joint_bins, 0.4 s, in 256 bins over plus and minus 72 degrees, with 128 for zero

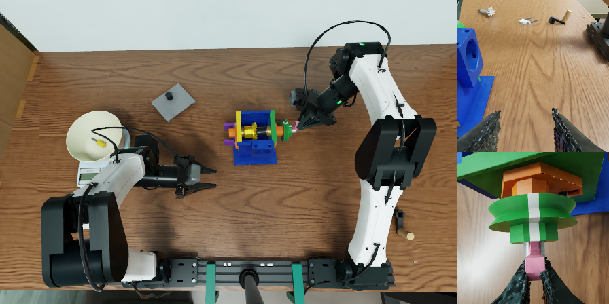R joints 2 139 124 -95 -36 -91, 398 -145 113, -28 58 -77, 95 2 -33, 9. L joints 4 96 46 -53 74 104, 235 106 134, 2 -96 -29, -100 -2 1, 30. Camera 68 33 799, 34 4 -94, 0 -100 -4

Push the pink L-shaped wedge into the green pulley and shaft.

130 128 128 130 127 131 0 128 128 128 128 128 128 83
